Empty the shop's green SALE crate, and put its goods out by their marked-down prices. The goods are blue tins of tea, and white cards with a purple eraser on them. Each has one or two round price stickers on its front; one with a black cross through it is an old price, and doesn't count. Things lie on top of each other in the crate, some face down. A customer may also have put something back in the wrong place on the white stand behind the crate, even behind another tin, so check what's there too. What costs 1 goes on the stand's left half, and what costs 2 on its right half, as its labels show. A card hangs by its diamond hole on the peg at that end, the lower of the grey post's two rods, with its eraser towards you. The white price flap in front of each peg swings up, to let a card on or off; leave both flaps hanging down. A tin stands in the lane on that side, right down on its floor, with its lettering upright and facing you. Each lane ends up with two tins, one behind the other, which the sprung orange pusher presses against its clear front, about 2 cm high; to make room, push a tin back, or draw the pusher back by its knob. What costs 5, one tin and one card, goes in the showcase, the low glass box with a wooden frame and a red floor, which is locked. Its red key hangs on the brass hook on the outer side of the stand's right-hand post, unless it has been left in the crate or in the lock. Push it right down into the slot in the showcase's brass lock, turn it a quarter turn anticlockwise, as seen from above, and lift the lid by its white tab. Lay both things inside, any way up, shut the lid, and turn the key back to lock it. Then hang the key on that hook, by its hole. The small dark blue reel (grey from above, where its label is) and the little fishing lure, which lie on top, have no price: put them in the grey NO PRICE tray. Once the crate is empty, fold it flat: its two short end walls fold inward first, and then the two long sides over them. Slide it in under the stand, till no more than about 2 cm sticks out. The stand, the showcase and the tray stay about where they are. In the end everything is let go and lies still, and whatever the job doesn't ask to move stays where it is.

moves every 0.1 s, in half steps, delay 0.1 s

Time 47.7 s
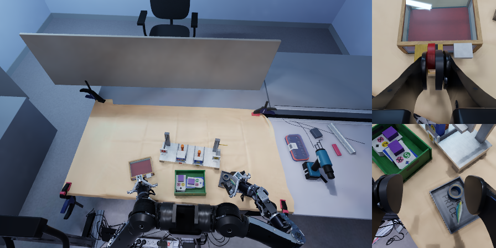C556 R559772346440553561571500570075e605726267 L439795353475552582596501528007e427761265

L504504498
L506504499
L506502499
L506502499
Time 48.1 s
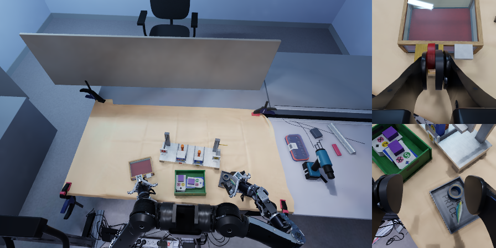C556 R559772346440553561571500570075e605726267 L438795353474552581595500530007e429762265

L504502498
L504502498
hold
hold
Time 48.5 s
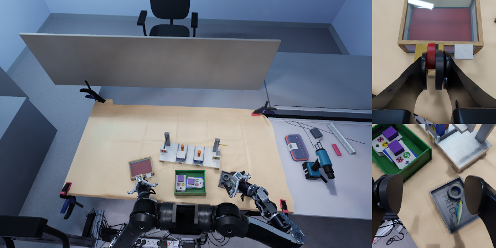C556 R559772346440553561571500570075e605726267 L438795353473552581595500531007e429763265

L503502500500502500538
L503502500500502500538
L500500500498500499527
L498500499500500500508
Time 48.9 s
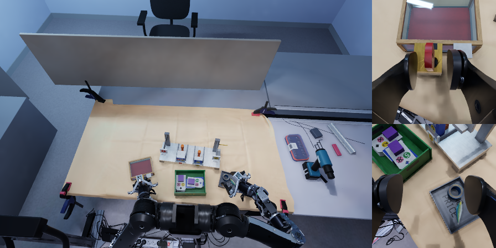C556 R559772346440553561571500570075e605726267 L439795353474553581595500531039e429763265

hold
hold
hold
L504498485
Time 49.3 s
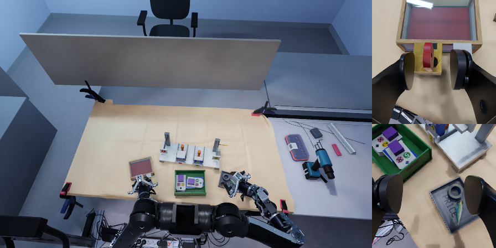C556 R559772346440553561571500570075e605726267 L439795353474553581595500530044e430763264

L508498471
L517502447e540488434
L523504429503500500500e560480412
L534524435510498497500
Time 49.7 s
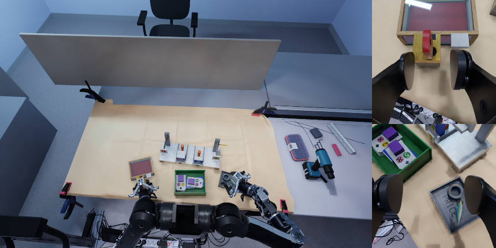C556 R559772346440553561571500570075e605726267 L441794347475551582596500529044e433761258

L543542450514500498500
L551554494514504501500
L558554533517506504500e589542517
L551540574519508505500e581556549
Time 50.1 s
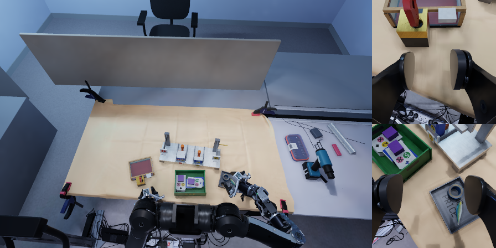C556 R559772346440553561571500570075e605726267 L450801342477541588597499525044e445761250

L540530591517502504500
L516518592513500503500
L501512582507500501500
L496490553
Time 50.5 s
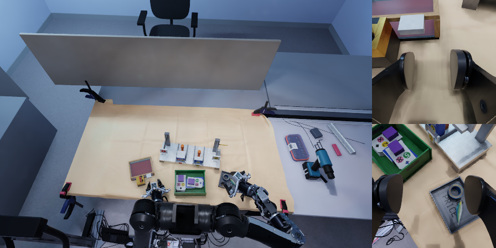C556 R559772346440553561571500570075e605726267 L455808357479533592597500522044e454770260

L498472529
L497452513500500500500
L495436509
L492412519500502503500
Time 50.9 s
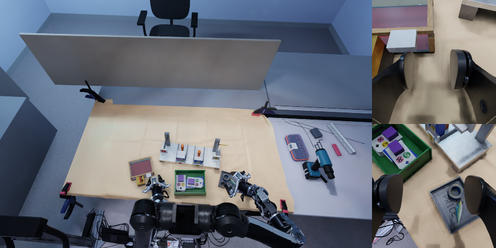C556 R559772346440553561571500570075e605726267 L456805361479536591597498523044e454772265

L490404525499502502500e496506517
L484392546502500501500e504516547
L479392562500496500500
L477396584503498500500
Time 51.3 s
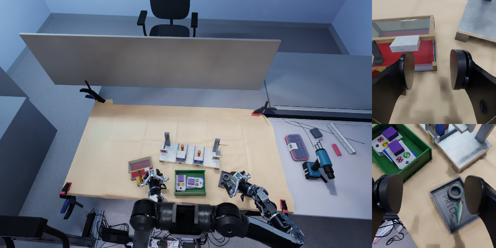C556 R559772346440553561571500570075e605726267 L455789365480543588598499522044e452773270

L474402597503500500500
L465418608502498501500
L463432617503498502500e493492640
L465456611502498501500e496484620
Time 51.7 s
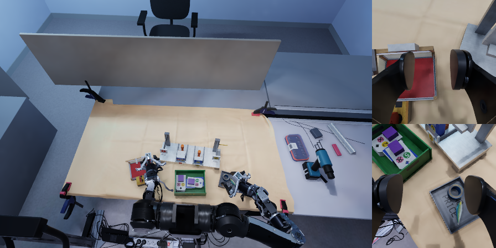C556 R559772346440553561571500570075e605726267 L451776382481547586598499522044e450775292

L469472600498498499500
L475482570
L481484543
L489492520
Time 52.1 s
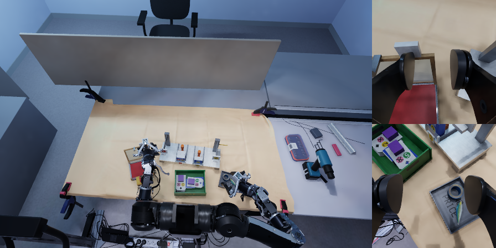C556 R559772346440553561571500570075e605726267 L446773398481549585598499522044e450773309

L494498508
L495496503
L495496503
L496496502
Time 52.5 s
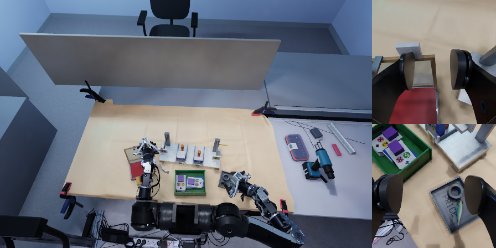C556 R559772346440553561571500570075e605726267 L446773399481549585598499522044e450772310

L496496502
L496496502
L496496502
hold
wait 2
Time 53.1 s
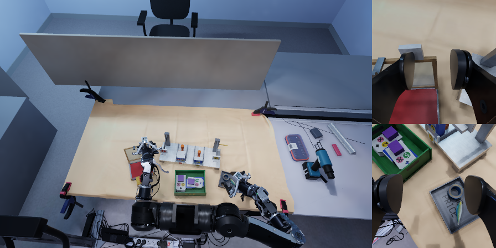C556 R559772346440553561571500570075e605726267 L445772399481548586597500522044e449772311

hold
L504500488497502500514
L507498475496504502514
L517504460491518511508
L524518447482530519500
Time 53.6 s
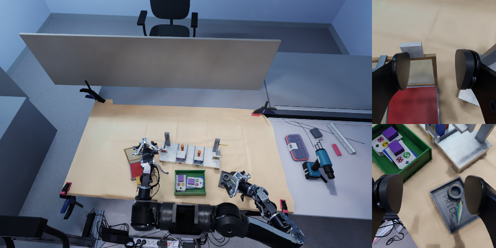C556 R559772346440553561571500570075e605726267 L446771397483548586598501519057e448772309

L531530430473544527500
L534532419469554532500
L541534413471562536500
L550534412474566536500
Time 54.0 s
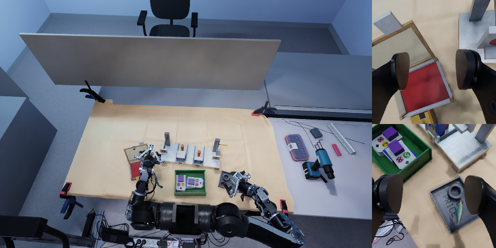C556 R559772346440553561571500570075e605726267 L454775384500561579597520484058e439771303

L569534414475572534500
L580532418478576531500
L594530424481578523500e462474518
L600526429481578521500e476476540
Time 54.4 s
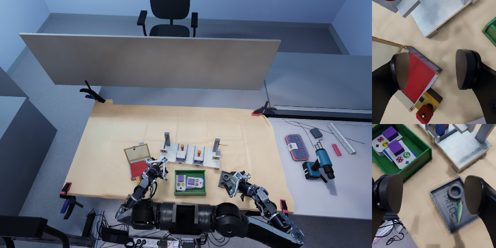C556 R559772346440553561571500570075e605726267 L469782367523576561569532435058e431767301

L609518441479578514500
L623512455475576506500
L632506470470568496500e551484610
L637500476466562491500e563474617
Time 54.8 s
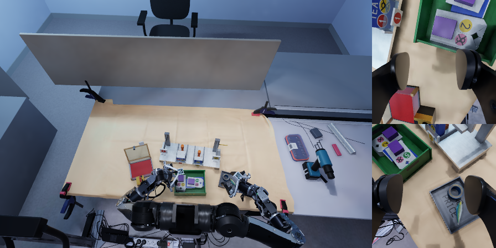C556 R559772346440553561571500570075e605726267 L491788354541587526521519404058e432764312

L603498493477546494500
L584496498482534493500
L554510497490518497500e526480544
L532520498497508498500e507482526
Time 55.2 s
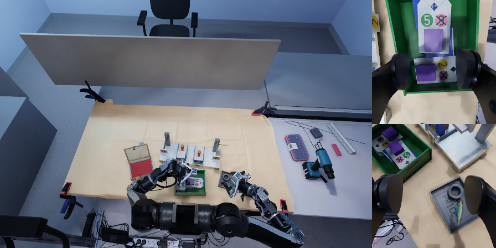C556 R559772346440553561571500570075e605726267 L509789351549587496492500400058e441761327

L510516500
L499508502
hold
hold
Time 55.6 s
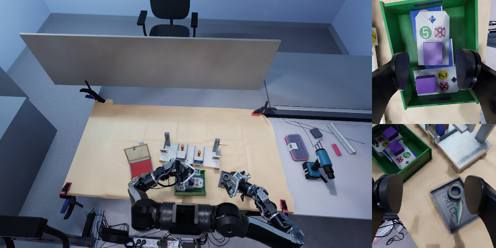C556 R559772346440553561571500570075e605726267 L512791351550587494489499401058e442759330

hold
L502510497
L504518498
L509534495e499496504
L513548490496502502500e503498502
L509546495
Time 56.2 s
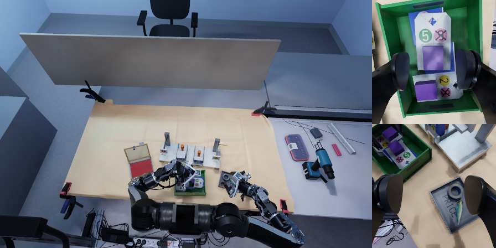C556 R559772346440553561571500570075e605726267 L514796350550586494489499401058e442760330

L509536502
L514522496501502498500
L511518493
L507510495
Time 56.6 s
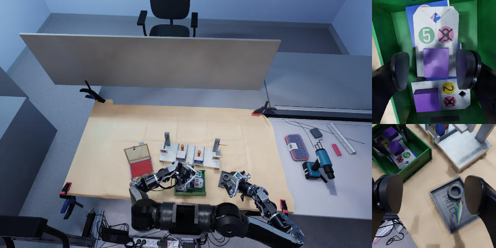C556 R559772346440553561571500570075e605726267 L514802352548587495489500401058e444760329

L505504494
L502502494
L502502494
L502502494
L502502494
L504500495
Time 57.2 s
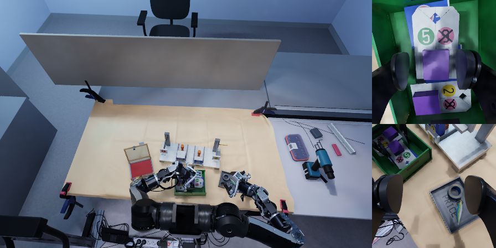C556 R559772346440553561571500570075e605726267 L515803352548587495489500401058e444761329

L502500497
hold
hold
hold
L500500500500500500464
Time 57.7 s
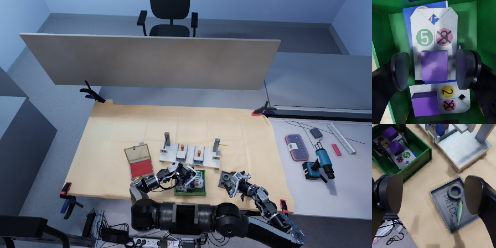C556 R559772346440553561571500570075e605726267 L515803352549587494489500401058e444761329

L500500500500500500464
L500500500500500500478
L500500500500500500492
L500500500500500500492
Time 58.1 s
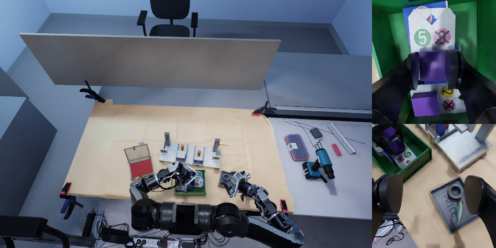C556 R559772346440553561571500570075e605726267 L515803352549587494489500401031e444761329

L500500500500500500492
L500486500
L500472500
L494446508500494500490
L485428519503488500490
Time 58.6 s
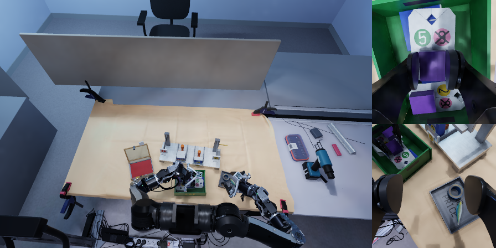C556 R559772346440553561571500570075e605726267 L515800350548587493488498401031e443760330

L459436539503472500490
L430456552502456501490e437460509
L399470563499440504490e417456495
L380472568499432507490
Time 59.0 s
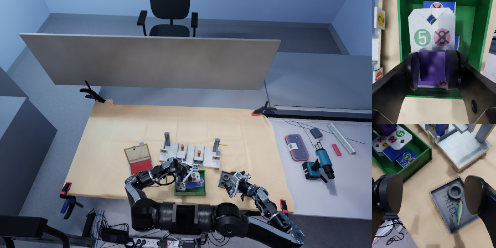C556 R559772346440553561571500570075e605726267 L507790355549587502511496401031e437755331

L373478563499428507490
L378482554501430506490
L374492540498428506490
L369496533495426506490e433462459
